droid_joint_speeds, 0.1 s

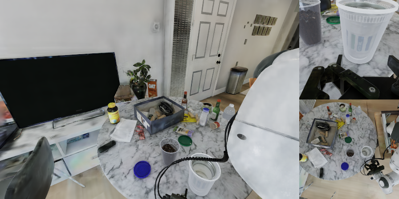R joints 53 58 19 -97 -52 82 -10, 291 322 55, 34 -86 -37, -93 -37 1, 89. Camera 238 612 586, 66 -61 -45, -69 -73 -2

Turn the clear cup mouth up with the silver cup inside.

done
